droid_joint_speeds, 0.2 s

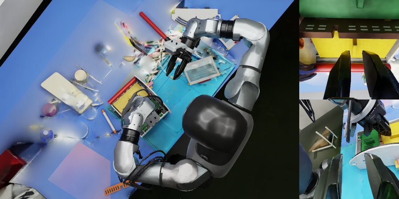R joints -44 -85 42 -6 78 17 72, 214 -111 189, -8 94 -32, 86 -10 -51, 26. L joints -82 41 -75 -7 43 -26 -73, 286 23 75, 36 -7 -93, 23 97 2, 15. Camera 130 154 1206, 10 -15 -98, -84 -55 0

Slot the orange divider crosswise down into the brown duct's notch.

[0.00, 0.00, 0.00, 0.00, 0.00, 0.00, 0.00, 0.69, 0.00, -0.01, 0.00, -0.01, 0.00, 0.01, -0.01, 0.81]
